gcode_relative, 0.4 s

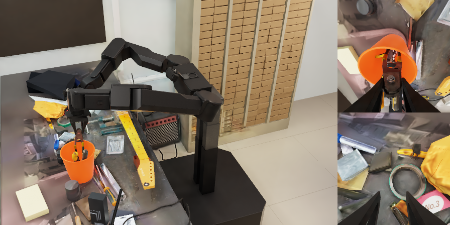R 709 -207 76, 62 17 -76, 26 -97 0, 39. L 703 172 219, 10 19 -98, -99 -4 -11, 28. Base. Camera 768 1610 1267, -26 -78 -56, -95 32 0

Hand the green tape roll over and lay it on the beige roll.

T1 G91 G1 X0.0 Y0.0 Z0.0 A0.0 B0.0 C0.0 S38.7
T2 G91 G1 X0.7 Y-2.3 Z0.2 A0.4 B0.0 C-0.1 S0.0
